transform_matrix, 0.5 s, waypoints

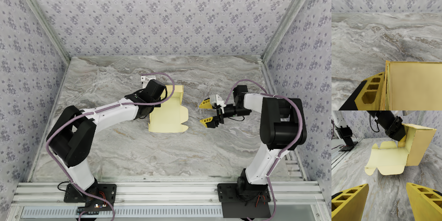R 313 -159 95, 5 95 -31, 100 -6 -2, 68. L 405 75 107, 73 1 -68, 0 -100 -2, 5. Camera -112 -3 855, 50 1 -86, 0 -100 -1
right matrix: 0.035 0.998 0.049 0.313 0.308 -0.058 0.950 -0.159 0.951 -0.018 -0.309 0.095; gripper: 0.068
left matrix: 0.679 0.003 0.734 0.405 -0.009 -1.000 0.013 0.075 0.734 -0.015 -0.679 0.107; gripper: 0.005

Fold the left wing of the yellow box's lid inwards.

right matrix: 0.005 1.000 0.016 0.308 0.300 -0.017 0.954 -0.150 0.954 0.000 -0.300 0.087; gripper: 0.069
left matrix: 0.682 0.003 0.731 0.404 -0.011 -1.000 0.015 0.076 0.731 -0.019 -0.682 0.106; gripper: 0.000
